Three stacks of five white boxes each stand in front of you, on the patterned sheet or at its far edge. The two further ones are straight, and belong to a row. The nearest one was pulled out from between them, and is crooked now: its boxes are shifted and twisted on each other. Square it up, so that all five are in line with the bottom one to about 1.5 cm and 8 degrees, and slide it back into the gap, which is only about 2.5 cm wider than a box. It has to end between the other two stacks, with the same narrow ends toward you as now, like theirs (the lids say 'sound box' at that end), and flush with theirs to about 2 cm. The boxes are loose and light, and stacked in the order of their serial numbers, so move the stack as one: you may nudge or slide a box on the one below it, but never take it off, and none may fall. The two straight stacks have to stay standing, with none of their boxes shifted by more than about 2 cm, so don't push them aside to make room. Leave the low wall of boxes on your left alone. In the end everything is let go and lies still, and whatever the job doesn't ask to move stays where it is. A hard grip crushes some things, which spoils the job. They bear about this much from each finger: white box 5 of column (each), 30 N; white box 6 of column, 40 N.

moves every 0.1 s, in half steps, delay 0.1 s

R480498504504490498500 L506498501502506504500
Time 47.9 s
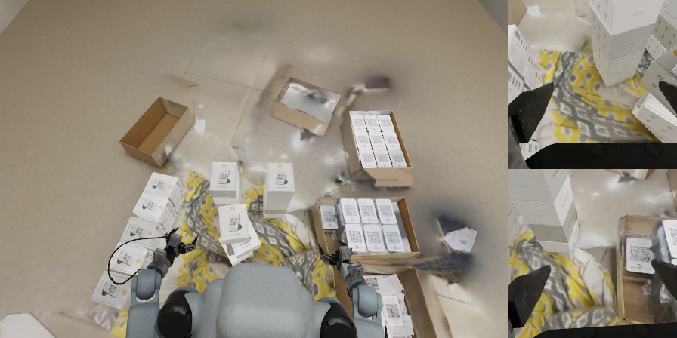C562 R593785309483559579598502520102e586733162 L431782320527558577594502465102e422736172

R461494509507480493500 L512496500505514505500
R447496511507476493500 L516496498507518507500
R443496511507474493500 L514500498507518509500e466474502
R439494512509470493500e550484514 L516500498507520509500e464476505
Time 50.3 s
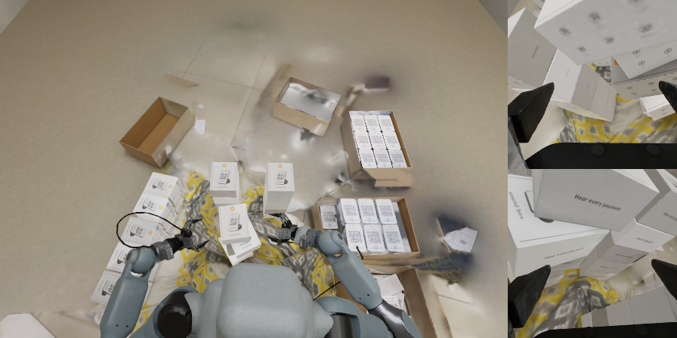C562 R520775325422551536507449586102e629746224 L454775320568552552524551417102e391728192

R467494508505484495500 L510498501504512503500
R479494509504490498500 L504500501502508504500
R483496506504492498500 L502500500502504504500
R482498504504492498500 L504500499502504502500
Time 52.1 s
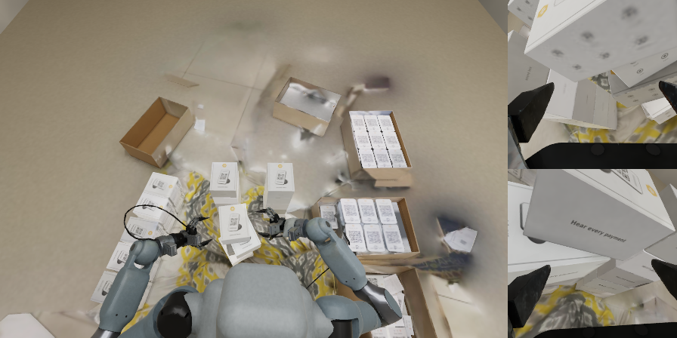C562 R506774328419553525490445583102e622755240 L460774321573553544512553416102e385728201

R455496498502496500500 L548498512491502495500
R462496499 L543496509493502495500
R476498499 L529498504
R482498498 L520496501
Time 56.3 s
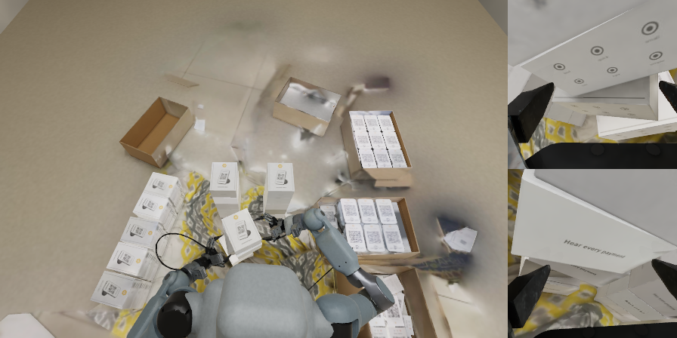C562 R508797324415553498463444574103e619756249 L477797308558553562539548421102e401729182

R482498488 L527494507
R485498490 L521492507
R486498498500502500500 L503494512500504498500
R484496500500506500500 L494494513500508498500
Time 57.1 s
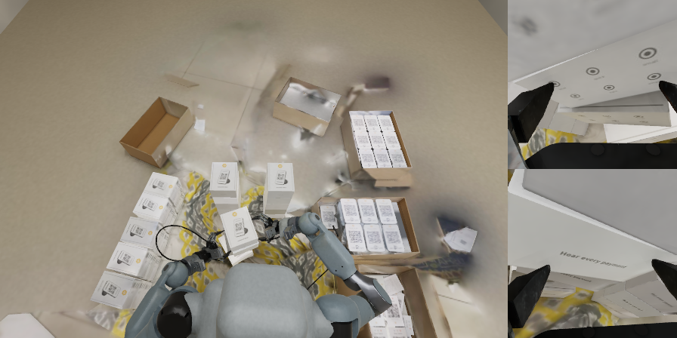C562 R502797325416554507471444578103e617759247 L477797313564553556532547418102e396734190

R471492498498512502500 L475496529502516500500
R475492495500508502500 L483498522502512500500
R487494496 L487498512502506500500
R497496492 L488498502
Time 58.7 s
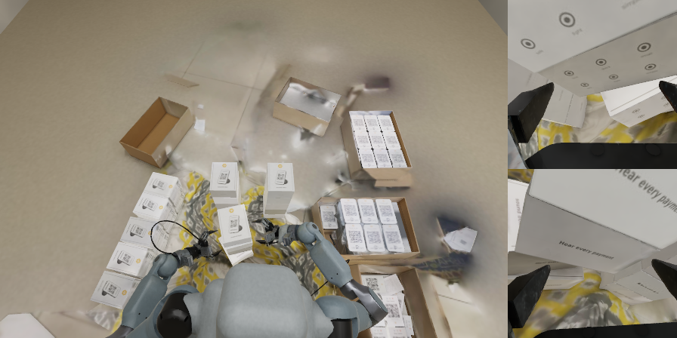C562 R504814327416553515479444580103e614762239 L466815316570553548522548415102e392739200

R500514498 L500514500
R500514498 L502514500
R500514498 L502512500
R498514498 L502512500
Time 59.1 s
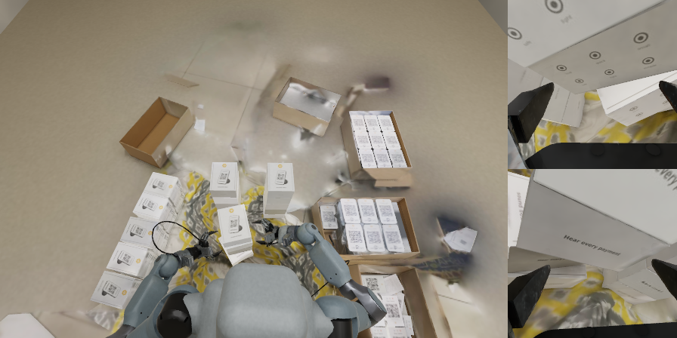C562 R504817327416553515479444580103e613763239 L466818316570553548522548415102e393741200

R498510498 L500508500
R500506498
hold
hold
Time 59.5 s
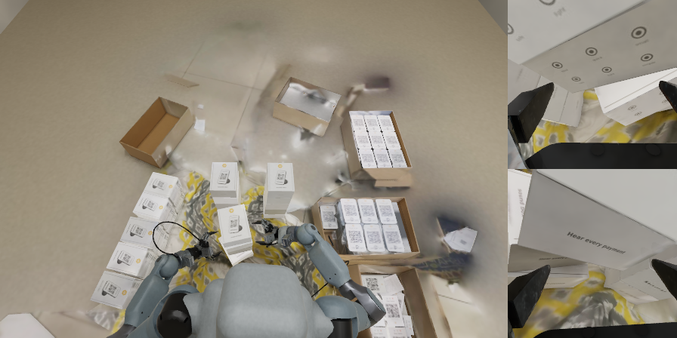C562 R504819326416553515479444580103e612764239 L466819316570553548522548415102e393742201

hold
R477500497500504500500 L521500507500502500500
R457500493 L540500517500504500500
R456494487 L538496513
R473494491 L527494509
R485496496500494500500 L511496493500494500500
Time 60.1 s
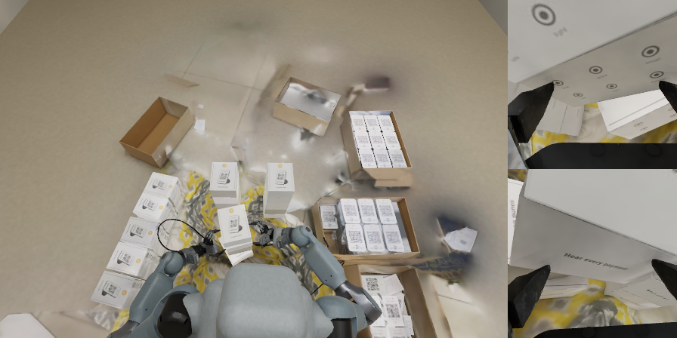C562 R498819325417553517481444581103e610765239 L471819319570553547521548415102e395744202

R483494490500486500500 L506494483500488500500
R478496485500476500500 L502494467500480498500
R474496483500470502500 L501494460500474498500
R470496484500468502500 L502492453500470498500
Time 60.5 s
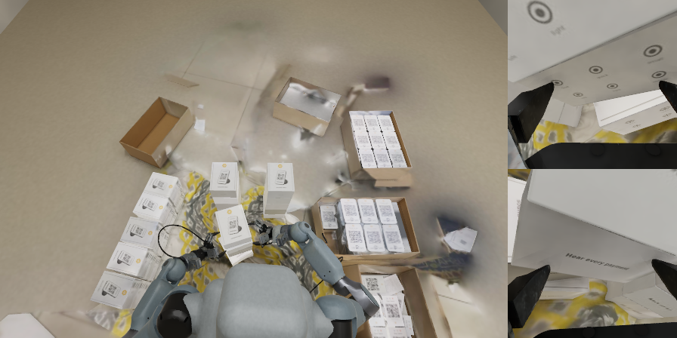C562 R497819324416554508472444578103e609766244 L470820316564554556530549418102e399743195

R470496484498468500500 L504492453500470498500
R474496487498474500500 L505490463499478496500
R479496491500480502500 L509490473499484496500
R491498495500488502500 L504494483500492498500
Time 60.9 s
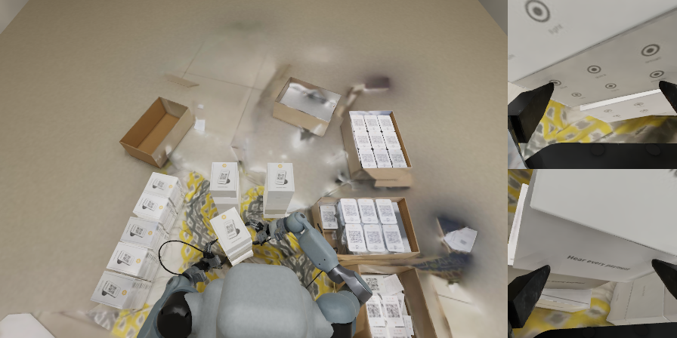C562 R493819322416554491457445571103e605766254 L468820308552554567546548426102e408737181

R500500500 L500496488
R515506510 L486502486
R529514519 L471512477
R531540518 L471544477
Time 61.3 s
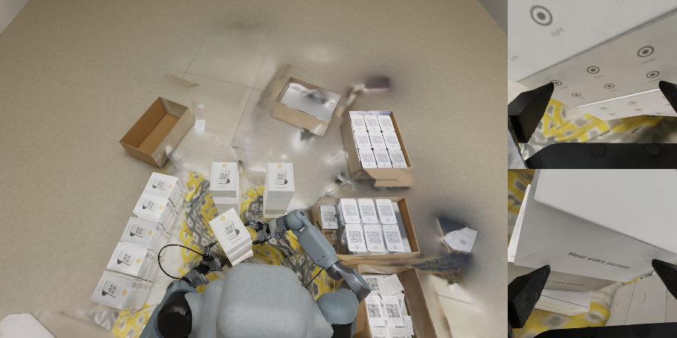C562 R493820323416553488455444569103e604766257 L468819305551552568548548427102e410735178

R526560513 L482566482
R519564506 L488568487498502500500
R510542501 L493544493
R506536499498504500500e502496504 L498536498
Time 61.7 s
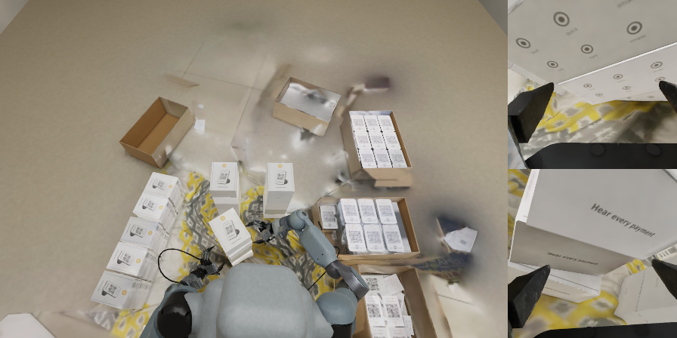C562 R498830325416553488455444569103e603767258 L464830302552553567548548426102e410737179

R500534498e503496506 L502534500
R505536493 L502534498
R506528499 L502528498
R500520502 L502522500
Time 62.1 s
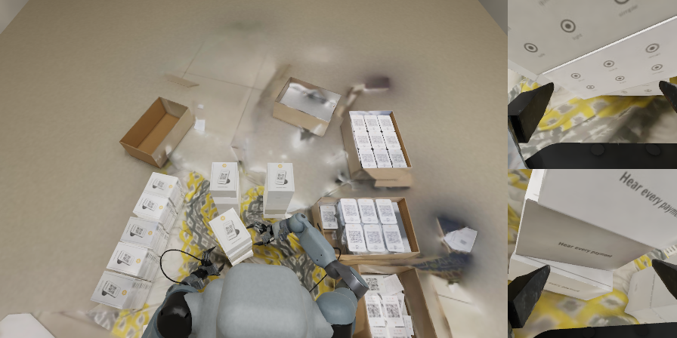C562 R498836324416553489456444570103e603766258 L464836302552553567547548426102e411741181

R500516500 L502516500
R500512500e508490513 L502514500
R500512500e512488515 L502514500
R506514499 L500514500
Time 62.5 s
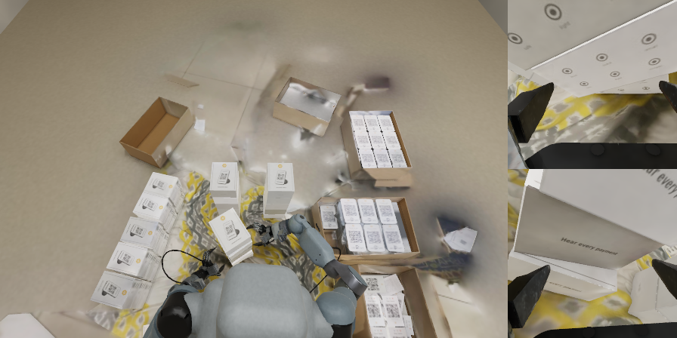C562 R498839324415552489456444570103e602767259 L465840302552553567547548426102e412743182

R506514501 L500512500
R504510501 L502510498
R500504502 L502504500
Re507494507
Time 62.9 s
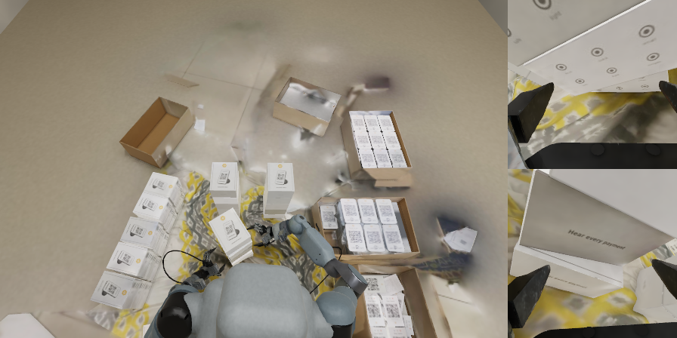C562 R499842324416553489456444571103e602766260 L465842302552553567547548426102e413744183

Re507492507
hold
R504500503
R502500504
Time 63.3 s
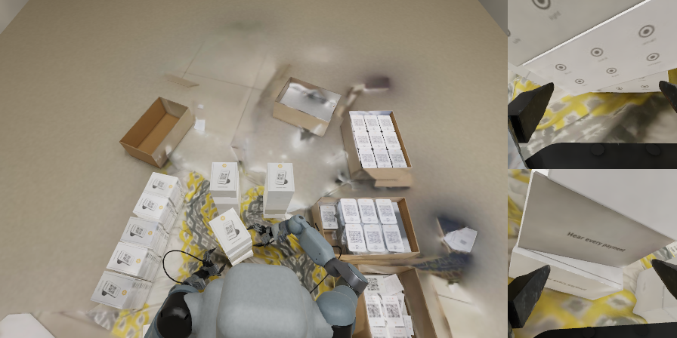C562 R498842324416553489456444570103e603765261 L465842302552553567547548426102e413744183

R502500504
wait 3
R491500495 L508500503
R480500488500496500500 L517500508500498500500
R471498479500494500500 L526498511500496500500
R467498480 L526498511
R474496483e503494510 L522496511
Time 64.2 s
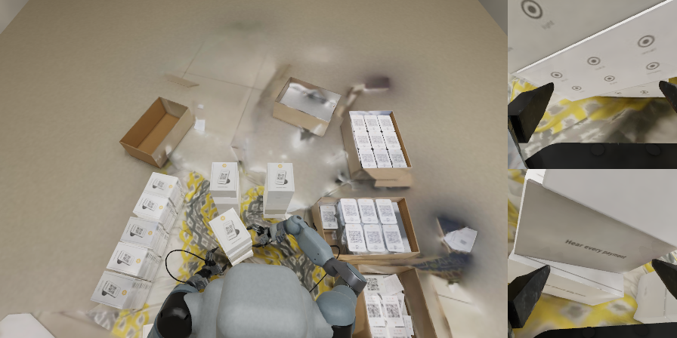C562 R495842322416553488455444570103e602766262 L468842303550553568548548426102e415746183

R478496483e507492511 L518494514
R497496492502502500500 L514494518502506500500
R504494501500510500500 L515492524502512500500
R511496505500520502500 L517492536502522500500
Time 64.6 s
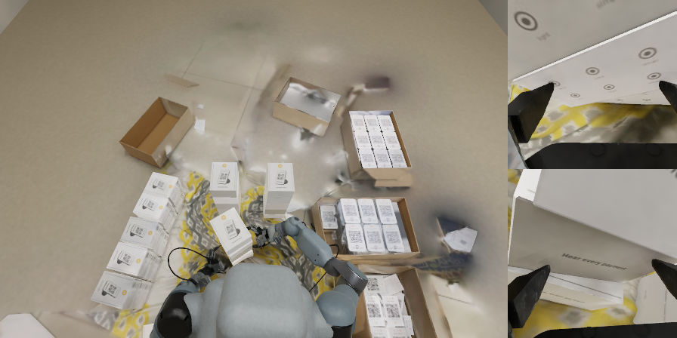C562 R494842322416554492457445571103e605764260 L470842306552554566546548425102e414749187

R517496508500526502500 L520492548502530498500
R514496502498522502500 L518492544502528498500
R506494499500516502500 L512494535504520499500
R504496498500508502500e513494490 L504498514502510500500
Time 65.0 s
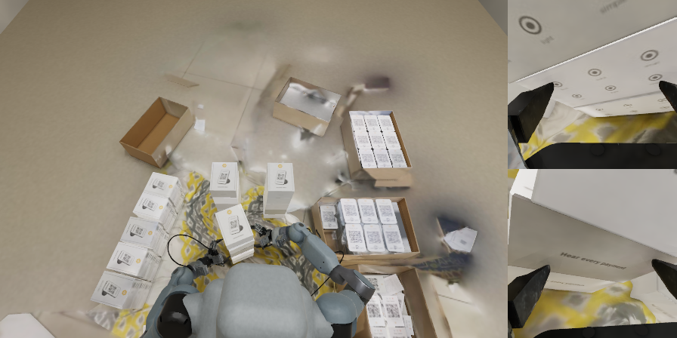C562 R498842325416554505469444577103e608764254 L473842313562554557533548419102e408753196

R503500496e511492505 L496502501
R516508500 L481510490
R531514508 L466516486
R533540502500498500500 L469542478
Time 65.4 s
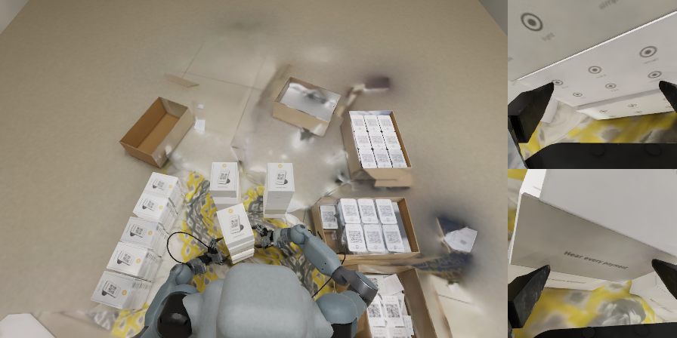C562 R500842325415553506471444578103e610763254 L471842314565553555531548418102e407753198

R523558493 L480562470500496500500
R514564486498498498500 L490566467
R506544487 L493546477
R501536490500498500500 L496536486
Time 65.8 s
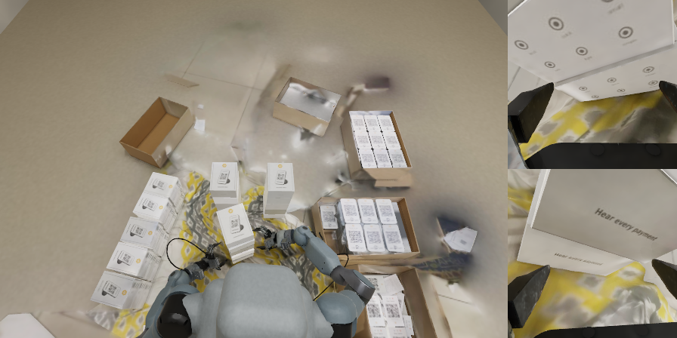C562 R505852324415553506470444577103e608764255 L468852309564553556532548418102e409754198

R497534488e490502515 L503534490500498500500
R498534486e492500519 L504534485e497506510
R500528488498496498500 L502528488e491502511
R497520492 L501524490498498500500
